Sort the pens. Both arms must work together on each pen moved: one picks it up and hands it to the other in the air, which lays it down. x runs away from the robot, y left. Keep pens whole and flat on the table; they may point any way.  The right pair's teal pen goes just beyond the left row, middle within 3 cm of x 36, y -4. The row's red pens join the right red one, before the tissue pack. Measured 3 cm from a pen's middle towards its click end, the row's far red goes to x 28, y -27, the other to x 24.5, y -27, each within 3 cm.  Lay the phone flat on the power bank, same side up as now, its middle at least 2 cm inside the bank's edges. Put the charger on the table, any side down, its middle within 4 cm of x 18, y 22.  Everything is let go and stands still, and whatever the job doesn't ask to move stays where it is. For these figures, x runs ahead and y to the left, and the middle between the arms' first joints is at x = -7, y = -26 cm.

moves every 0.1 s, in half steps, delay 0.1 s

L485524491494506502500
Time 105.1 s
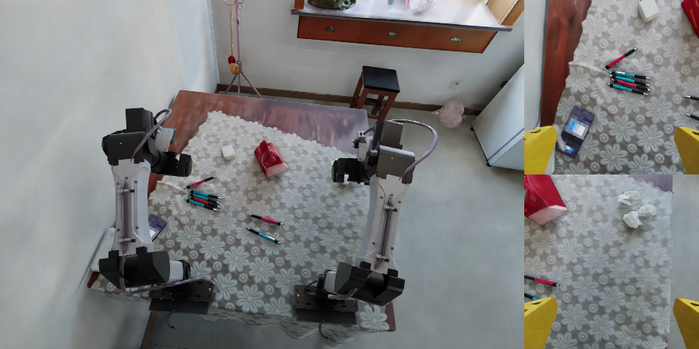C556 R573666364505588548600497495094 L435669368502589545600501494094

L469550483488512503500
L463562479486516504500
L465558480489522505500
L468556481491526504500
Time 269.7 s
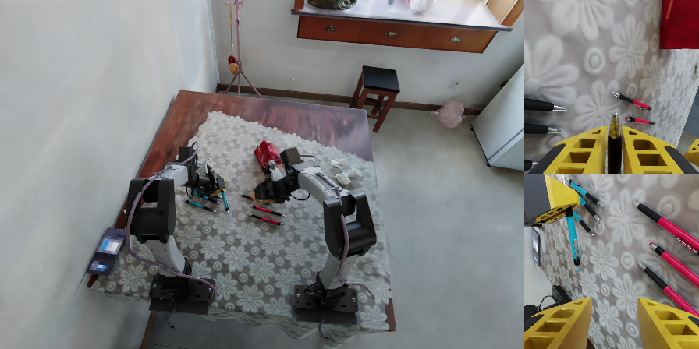C556 R504715370434575501574564522036 L470728386562574524571433522010

R584484493516498467500 L468490527482464510492
R584486493516498465500 L469492524482464510492
R586484492516498465500 L470498526481464510492
R587484491513500464500 L469504524478464509492
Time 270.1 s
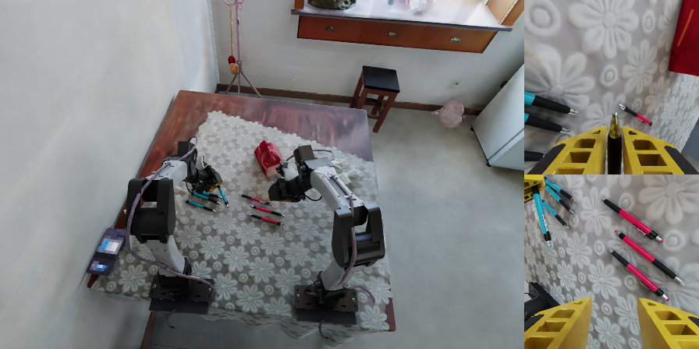C556 R518712368447584506583550525036 L465727389553581527572441536010

R587484491511500465500 L471506523478464509492
R557492496509498475500 L467506525477460512492
R530500498506496484500 L462506529476456515492
R509506496501496491500 L459508532475452517492
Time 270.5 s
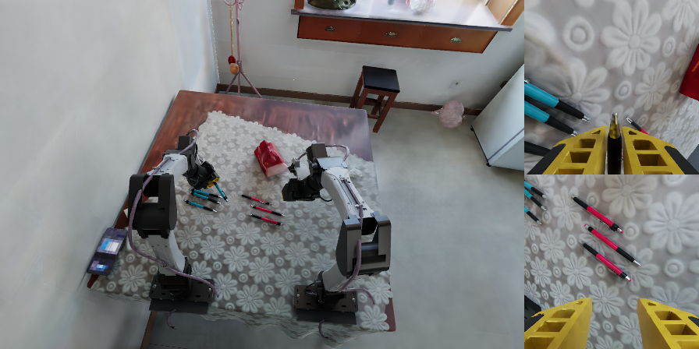C556 R529709368459591512589537526036 L461727393542587525570452553010

R504506494500498494500 L458510533473450518492
R502504495 L458510533473448518492
R501504493 L458508533474448520492
R500504494 L458510533474448520492
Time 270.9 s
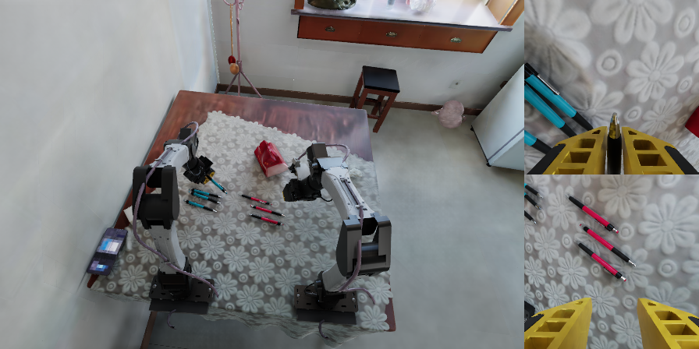C556 R530709368461591513590534527036 L455728397528594518561468572010

R500504494 L458512533476450521492
R500504494 L459520532476450521492
R499504492 L459524532476448521492
R499504492 L462536529478452520492
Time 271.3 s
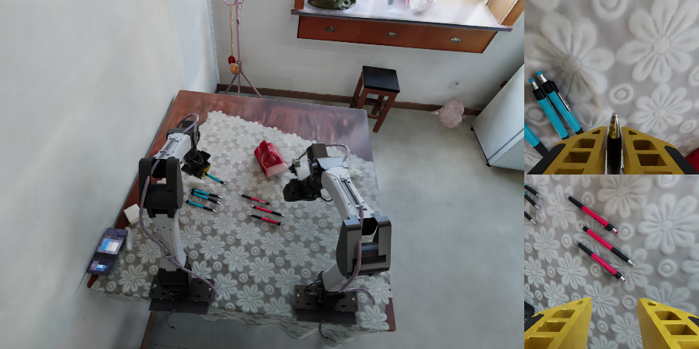C556 R530709368462591513590534527036 L449730403514599509547485587010

R499504492 L465544526482456519492
R497504493 L471544519485462517492
R497504493 L480528509489470511492
R497504493 L486522504494478507492
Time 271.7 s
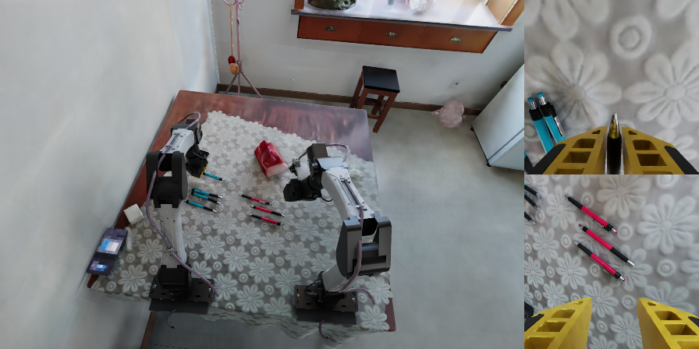C556 R531709368462592513590534527036 L445737406504600500533498594010

R498504494 L493520503499484503492
R498504494 L494524502499486503492
R500504494 L496526500498488501492
R500504494 L497530497496488502492
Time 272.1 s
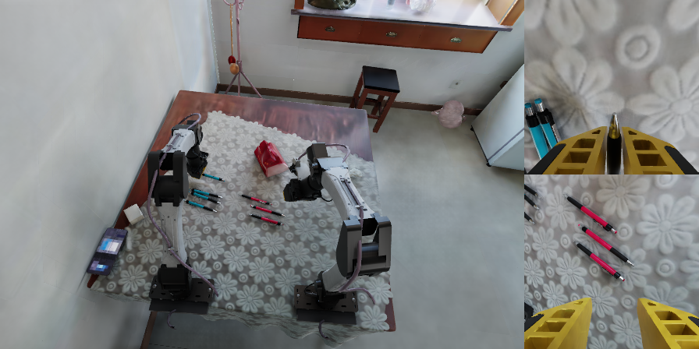C556 R531709368462592513590533527036 L444739407502600499530500595010

R498504494 L498532494496488502492
R498504494 L498534494496488502492
R500504494 L496532491496488502492
R500504494 L496528486494490500492
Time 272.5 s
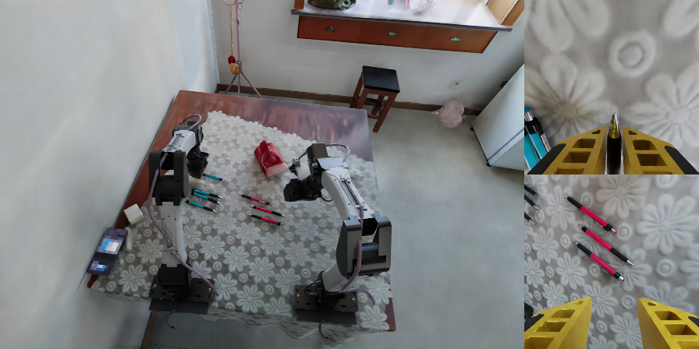C556 R531709368462592513590533527036 L444741408502600501529499596010

R498504494 L497526484492490501492
R498504494 L497524484494490500492
R498504494 L498522486494490500492
R500504494 L498520486494490500492
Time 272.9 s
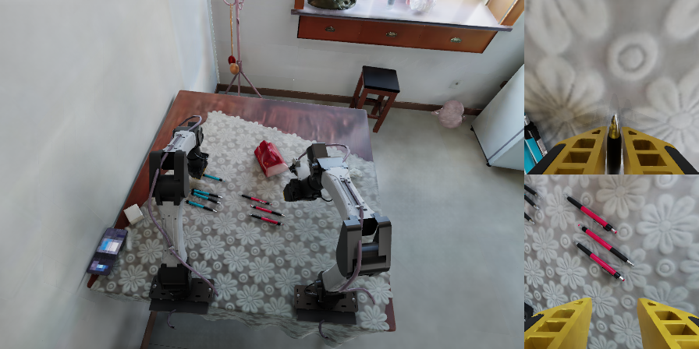C556 R531709368462592513590533527036 L444742408501600500529499596010

R500504494 L498518486494490500492
R498504494 L498518486494490500492
R498504494 L498518486494490500492
R498504494 L498518486494490500492
R498504494 L498518486494490500492
R498504494 L498518486494492500492
R498504494 L500514489496494500492
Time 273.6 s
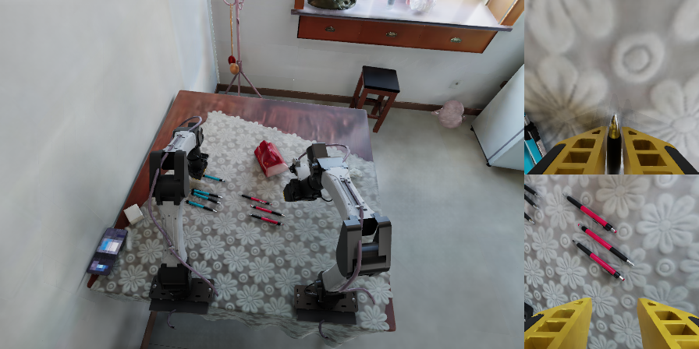C556 R531709368462592513590533527036 L444743408501600499526501597010

R498504494 L500508494
R498504496 L500504496
R500504496 L501502497
R500504496
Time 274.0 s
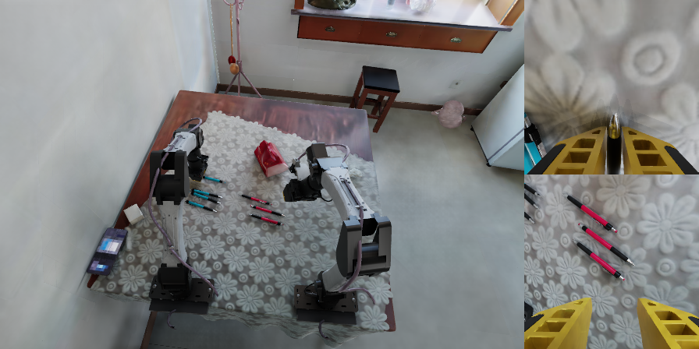C556 R531709368462592513590533527036 L444744407501600498524502597010

R501504497
R501504497
R501504497
R501504497
R501504497
R501504497
R501504497
R501504497
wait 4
L499502498500500500514
L499502498500500500514
L499502498500500500510
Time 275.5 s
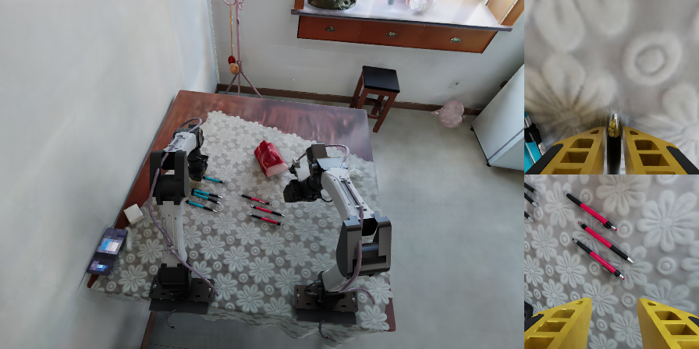C556 R531710367462592512590533527036 L444744407501600497524502597017

hold
hold
hold
L502468510510502498500
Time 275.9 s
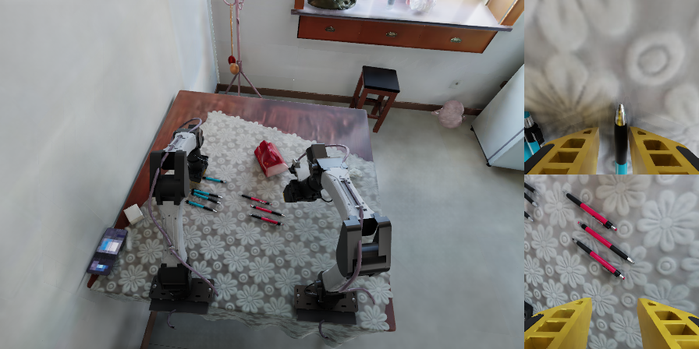C556 R531710367462592512590533527036 L443744406501600497524503597022

L501432517519502499500
L501392519519502499500
L502352521519502499500
L504324529522502500500
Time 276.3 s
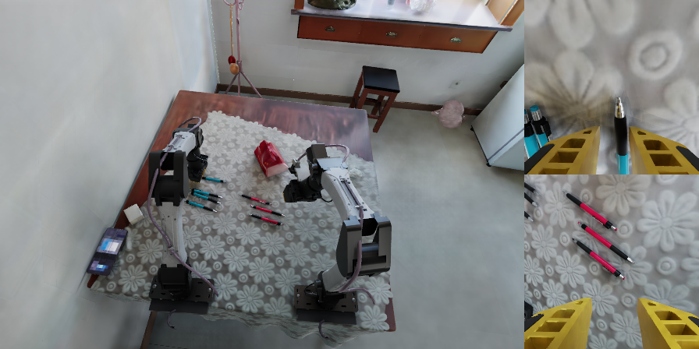C556 R531710367462592512590533527036 L443740405501600497524503597022

L504354540526502500500
L501356534523502499500
L500394522517502499500
L501424523517502499500
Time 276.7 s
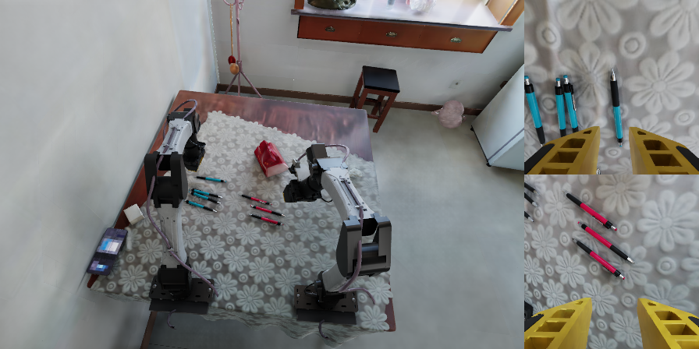C556 R531710367462592512590533527036 L444722407501600500524500597022

L502454514514502498500
L501456513513502499500
L502456510513502499500
L502456510513502499500
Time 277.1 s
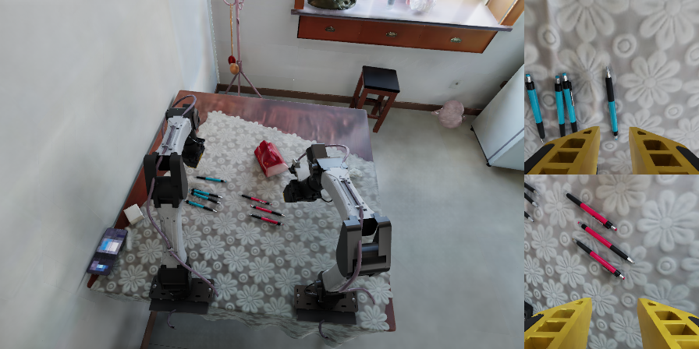C556 R531710367462592512590533527036 L444720408501600502524498597022

L502458510511502500500
L501458508511502500500
L502456510513502499500
L500458511513502499500
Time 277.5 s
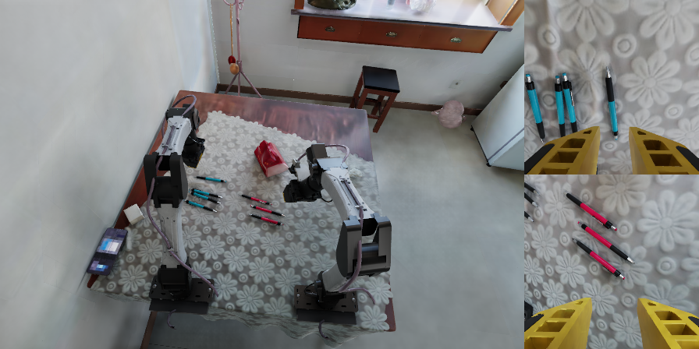C556 R531710367462592512590533527036 L444720408501600502524498597022

L502456510511502500500
L501458508511502500500
L501456513513502499500
L501456513513502499500
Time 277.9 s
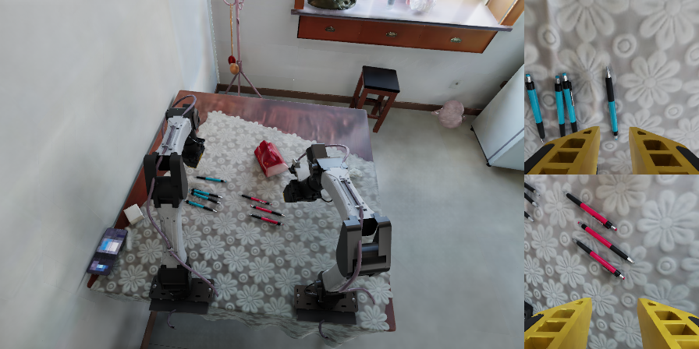C556 R531710367462592512590533527036 L444720408501600502524498597022

L502456510511502500500
L503456512513502499500
L501456513513502499500
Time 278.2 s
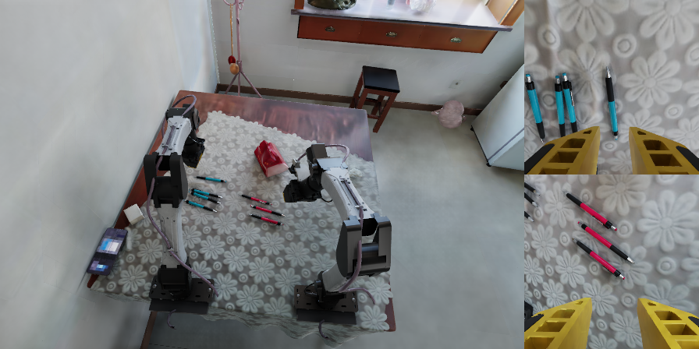C556 R531710367462592512590533527036 L444720408501600502524498597022

L501456513513502499500
L503456512513502499500
L503456512513502499500
L500458511513502499500
L500458511513502499500
L502458510511502500500
L501458508511502500500
L502456510511502500500
L500456511513502499500
L501456513513502499500
L500458511513502499500
L503456512513502499500
L502458510511502500500
L502458510511502500500
L500456511513502499500
L501456513513502499500
L502456510511502500500
L502456510513502499500
done
